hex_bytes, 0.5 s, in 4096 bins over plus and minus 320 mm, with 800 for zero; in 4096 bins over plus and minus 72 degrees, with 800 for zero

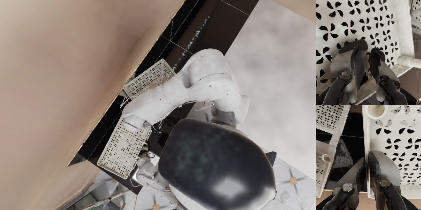R -100 889 81, -5 100 3, -43 0 -90, 4. L -109 1143 -11, -17 64 74, 51 -59 63, 3. Camera 1196, 0 98 18, 100 0 0

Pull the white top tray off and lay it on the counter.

7F87FE764800800800FFF8038038007FD7FC802F71
